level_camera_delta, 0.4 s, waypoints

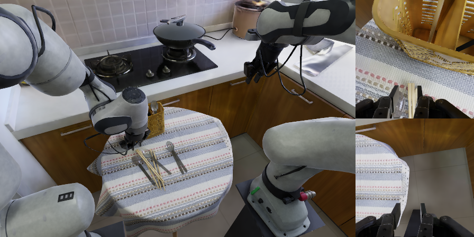R 301 487 669, -12 99 12, 95 8 31, 35. L -187 736 524, -15 97 17, 78 0 63, 32. Camera 791, 0 73 68, 100 0 0

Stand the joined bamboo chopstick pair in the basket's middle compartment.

R500500500500500500499 L501502504500499500501
